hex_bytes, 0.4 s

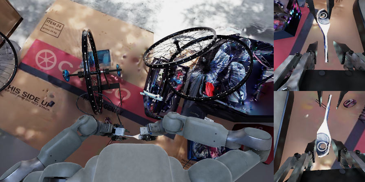R 35 1289 141, -47 88 -11, -16 4 99, 35. L -48 1272 144, 64 77 -7, -11 0 -99, 35. Camera 1461, 0 95 31, 100 0 0

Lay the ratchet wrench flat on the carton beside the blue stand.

800800800800800800FF17FE80093B8068047C5A8D
